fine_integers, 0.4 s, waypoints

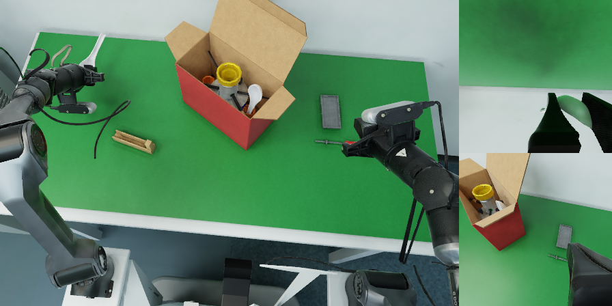R 296 -243 252, 77 27 -58, 32 -95 0, 0. L 503 423 75, 70 -2 -71, 1 100 -1, 34. Camera -30 1 861, 38 2 -93, 7 -100 0
29555,-24285,25167,-26276,-4344,-13546,0,50310,42285,7492,99,23630,-213,3382

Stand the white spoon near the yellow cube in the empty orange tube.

29469,-24277,25406,-26283,-4337,-13539,0,51644,38730,13622,4836,21620,308,0
